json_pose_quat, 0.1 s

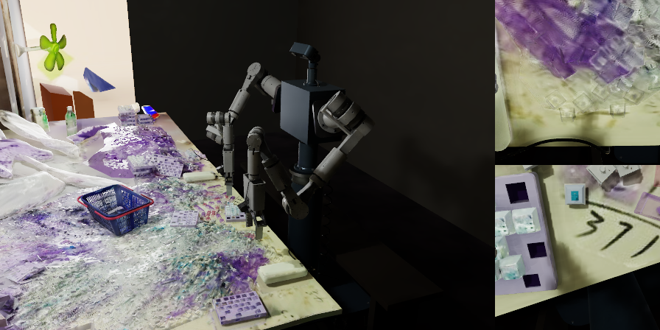R 311 -27 68, -1 1 -100, -34 -94 -1, 81. L 371 427 110, -1 -1 -100, 0 -100 1, 81. Camera 848 1679 841, -32 -88 -34, -94 34 0
{"right": {"position": [0.311, -0.027, 0.068], "rotation": [0.005, -0.985, 0.175, 0.006], "gripper": 0.081}, "left": {"position": [0.371, 0.427, 0.110], "rotation": [0.006, 1.000, -0.002, -0.004], "gripper": 0.081}}

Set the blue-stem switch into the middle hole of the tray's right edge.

{"right": {"position": [0.312, -0.028, 0.065], "rotation": [0.002, -0.984, 0.179, 0.002], "gripper": 0.042}, "left": {"position": [0.371, 0.425, 0.109], "rotation": [0.006, 1.000, -0.003, -0.004]}}
